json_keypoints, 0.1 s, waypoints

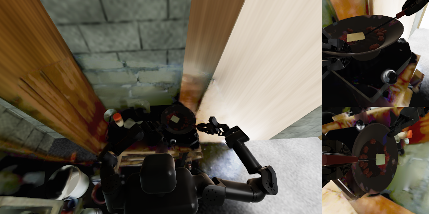R 433 -360 233, 53 59 -61, 77 -63 6, 17. L 488 -82 194, 35 -62 -70, -34 62 -71, 6. Camera -65 -17 1179, 62 -4 -78, -10 -99 -3
{"right": {"points": [369.9, -431.3, 305.8, 418.9, -348.8, 231.4, 447.6, -372.0, 233.6]}, "left": {"points": [446.2, -7.5, 278.9, 483.5, -73.8, 185.2, 492.3, -89.8, 203.5]}}

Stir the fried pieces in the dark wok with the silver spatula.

{"right": {"points": [369.7, -432.1, 302.8, 424.9, -355.3, 228.2, 440.3, -367.9, 229.3]}, "left": {"points": [447.1, -6.9, 279.3, 485.2, -75.1, 187.7, 491.9, -87.5, 201.9]}}
